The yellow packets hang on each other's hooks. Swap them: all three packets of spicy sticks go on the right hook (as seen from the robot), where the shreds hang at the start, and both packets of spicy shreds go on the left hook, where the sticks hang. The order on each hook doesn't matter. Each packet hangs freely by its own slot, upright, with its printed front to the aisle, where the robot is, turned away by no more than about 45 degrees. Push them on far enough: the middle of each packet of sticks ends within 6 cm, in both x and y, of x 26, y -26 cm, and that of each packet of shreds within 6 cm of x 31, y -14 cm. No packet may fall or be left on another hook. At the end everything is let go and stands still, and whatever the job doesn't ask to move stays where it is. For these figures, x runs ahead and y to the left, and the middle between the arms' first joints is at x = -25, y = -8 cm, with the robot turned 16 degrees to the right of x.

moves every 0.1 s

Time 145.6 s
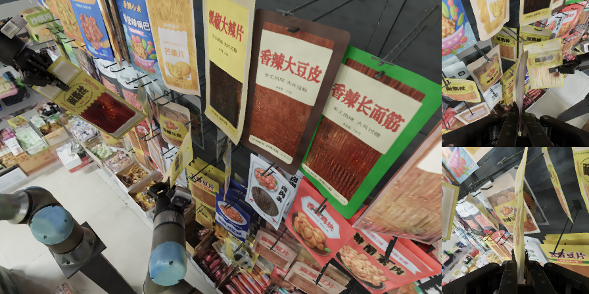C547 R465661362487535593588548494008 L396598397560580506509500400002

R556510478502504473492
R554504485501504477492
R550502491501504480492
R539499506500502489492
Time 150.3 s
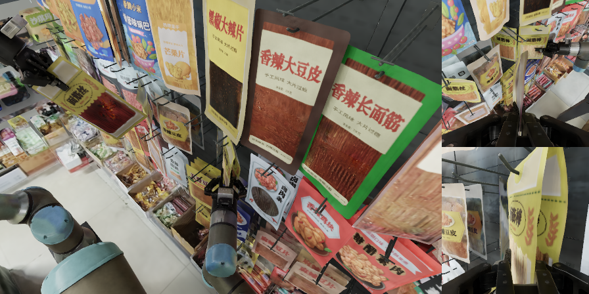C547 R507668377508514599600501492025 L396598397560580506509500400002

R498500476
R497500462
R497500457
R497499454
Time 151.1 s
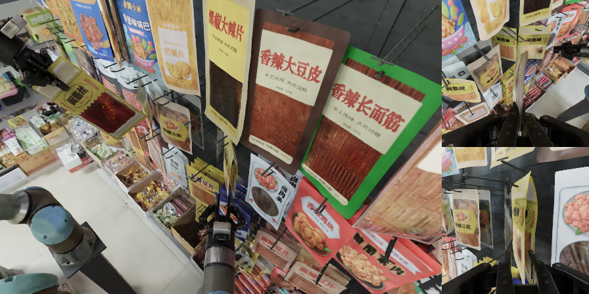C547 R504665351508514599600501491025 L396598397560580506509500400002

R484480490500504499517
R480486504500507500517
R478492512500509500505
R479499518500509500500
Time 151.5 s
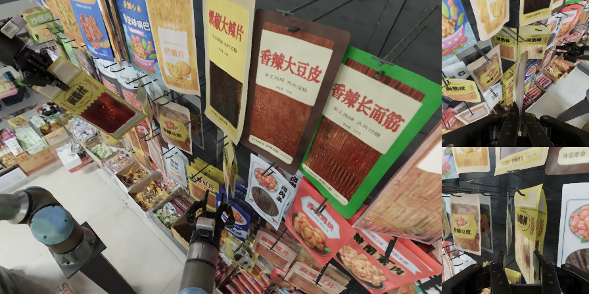C547 R497661352517514598598500482042 L396598397560580506509500400002

R480499518500509500500
R481500519500509500500
R480500519500509500500
R479501519500509500500
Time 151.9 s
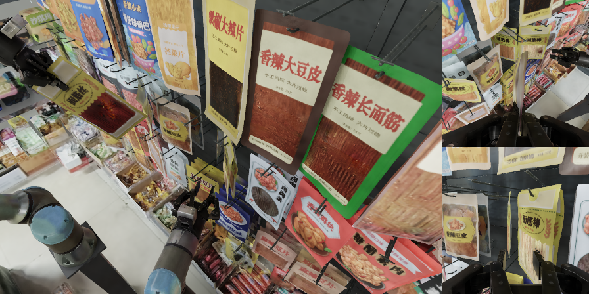C547 R490661359529514595596500471042 L396598397560580506509500400002

R478501520500509500500
R476501523500510500500
R476501526500511500500
R489505538500509500500
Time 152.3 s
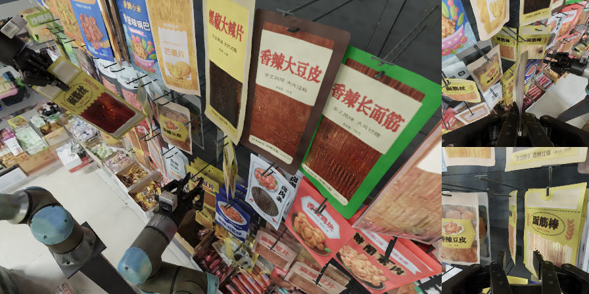C547 R483661367540514591592500460042 L396598397560580506509500400002

R503508548500507500500
R519512556500503500500
R524513557
R528513555
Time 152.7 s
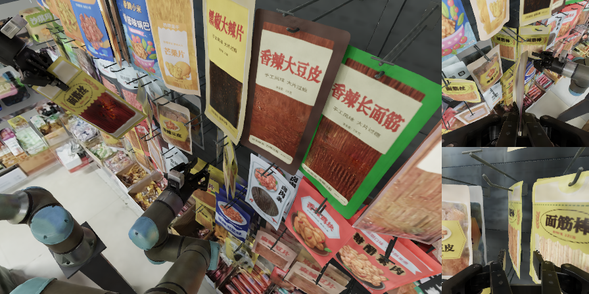C547 R488665388545514588589500455042 L396598397560580506509500400002

R527512553
R520509540
R515507529
R507503513
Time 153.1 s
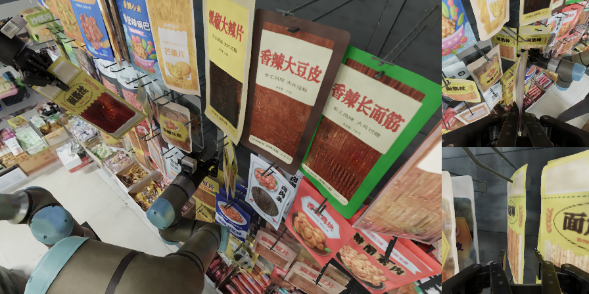C547 R495668401545514588589500455042 L396598397560580506509500400002

R504502506
hold
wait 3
R505500509
R509500519500498500500
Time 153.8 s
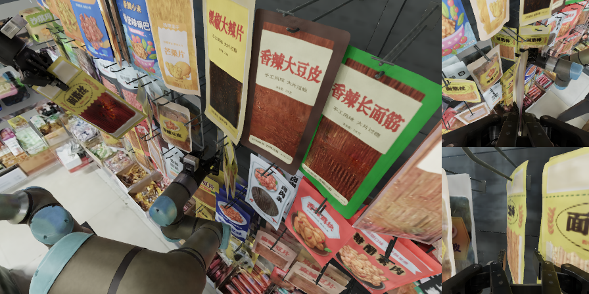C547 R496669405544514589589500455042 L396598397560580506509500400002

R511500527500495501482
R510500527500493502482
R506500523501489504482
R502500518501486506500
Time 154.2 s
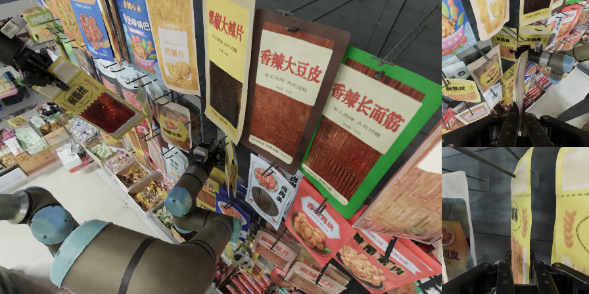C547 R499669414534514593594503465024 L396598397560580506509500400002

R499501514501484507500
R499500514501484507500
R499499513502485506500
R499500512502486506500
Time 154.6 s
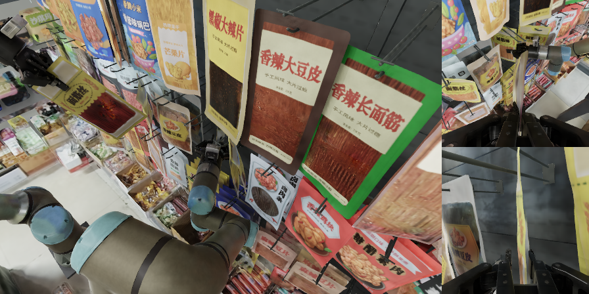C547 R499669419513514598598512485024 L396598397560580506509500400002

R499500507501492503476
R500500503500497501476
R500500500500500500476
R500500500500500500490
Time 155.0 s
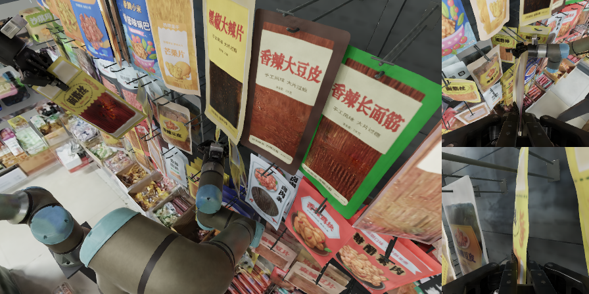C547 R499669420508514599599514490009 L396598397560580506509500400002

R499499500500500500491
R500500500500500500492
R500500500500500500492
R499499500
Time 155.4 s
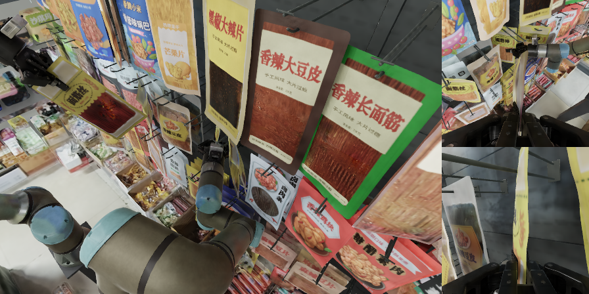C547 R499669420508514599599514490008 L396598397560580506509500400002

R500500500
hold
hold
R500498498500498500492
R500496496500496500492
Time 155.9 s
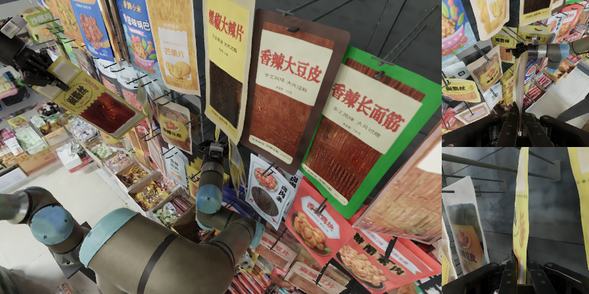C547 R499668420507514599599514491008 L396598397560580506509500400002

R497497490500495499492
R493499486500496498492
R490500483500496497492
R490499483500496497492
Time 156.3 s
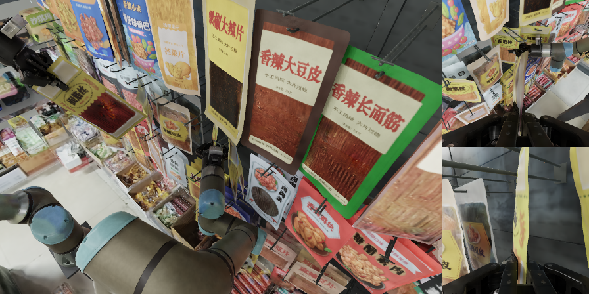C547 R496668415501514599599511497008 L396598397560580506509500400002

R490500483500497497492
R490500483500497497492
R490500484500498497492
R490499484500498497492
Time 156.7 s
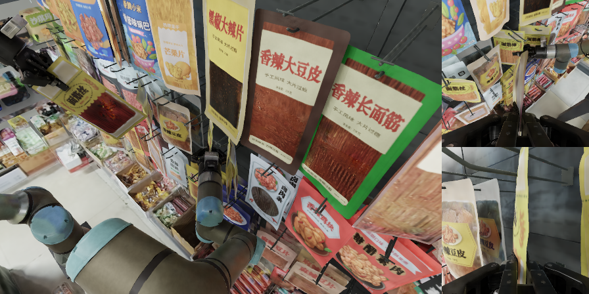C547 R492668409498514599600507501008 L396598397560580506509500400002

R489500484500498497492
R489500484500498497492
R490500484500498497492
R490499484501499497492
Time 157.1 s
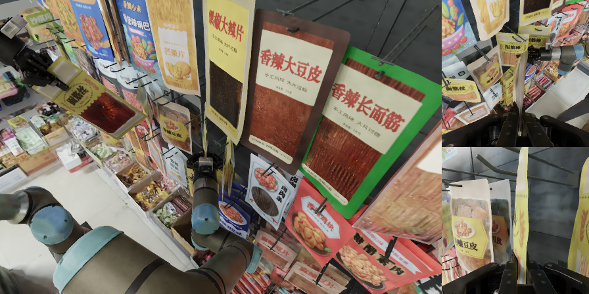C547 R488667403496514599600503503008 L396598397560580506509500400002

R489499484501499497492
R489500484500500497492
R492500490
R497500495
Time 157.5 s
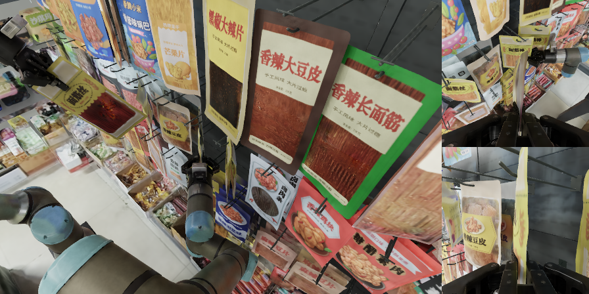C547 R484667399497514599600500503008 L396598397560580506509500400002

hold
hold
hold
hold
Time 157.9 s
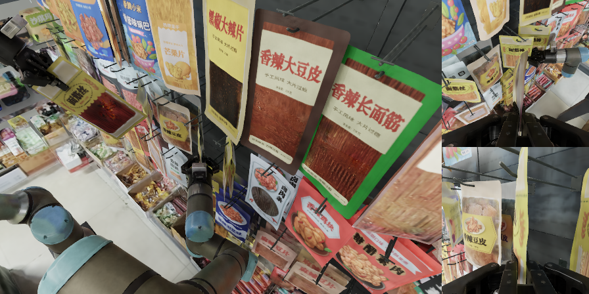C547 R484667399497514599600500503008 L396598397560580506509500400002

hold
hold
hold
hold
hold
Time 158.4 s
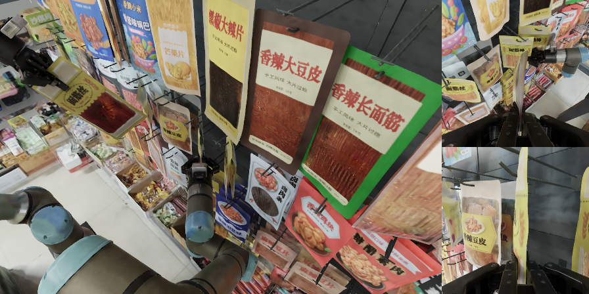C547 R484667399497514599600500503008 L396598397560580506509500400002

hold
hold
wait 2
R490499492494499507492
R480497484488498515492
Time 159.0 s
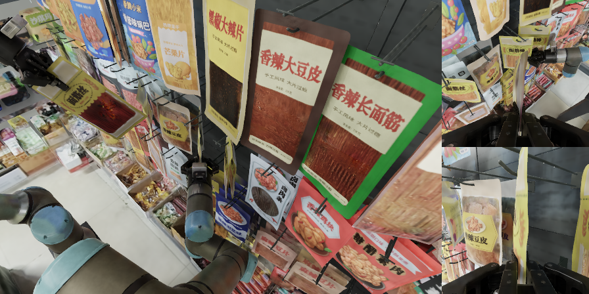C547 R483667397495519598600506504008 L396598397560580506509500400002

R472492479484497521492
R472491480485497521492
R473488483487499522492
R473486486489500524492
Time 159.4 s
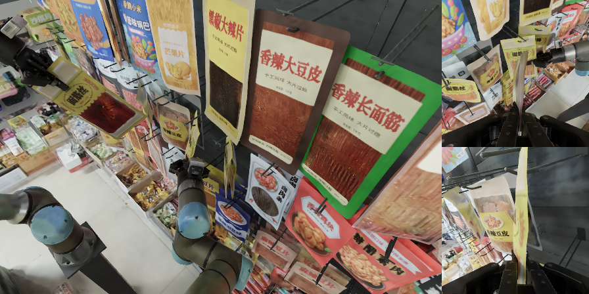C547 R473664390485534593594534503008 L396598397560580506509500400002

R473483490491501525492
R473481491493502525492
R474479493495503525492
R475478494495504526492
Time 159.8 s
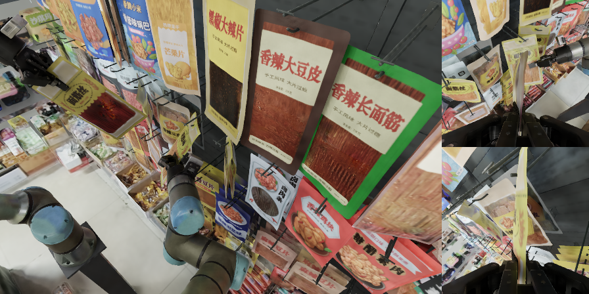C547 R463657387477535591578563496008 L396598397560580506509500400002

R476476496496505526492
R475474496496506525492
R483481498498504515492
R490488499499502506492
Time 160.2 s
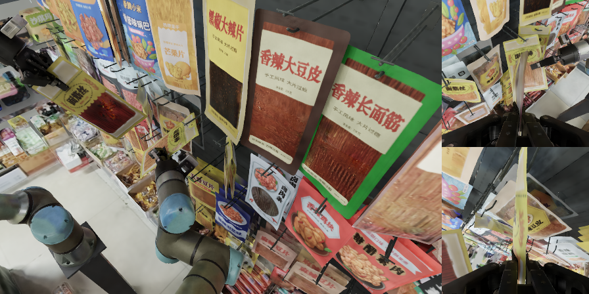C547 R456650386473532591559580489008 L396598397560580506509500400002

R493497497
R489499493
R483503487
R478504483
